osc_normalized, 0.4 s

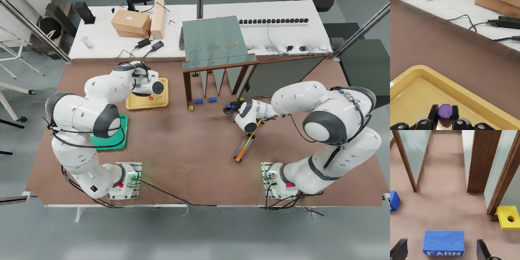R 484 -235 48, 72 9 -68, 13 -99 0, 80. L 654 406 125, 59 49 -64, 65 -76 2, 17. Camera -33 28 1051, 32 1 -95, -1 -100 -2

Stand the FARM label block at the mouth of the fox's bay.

[0.027, -0.006, -0.068, -0.011, 0.014, -0.021, -0.86, 0.000, 0.000, 0.000, 0.000, 0.000, 0.000, 1.00]
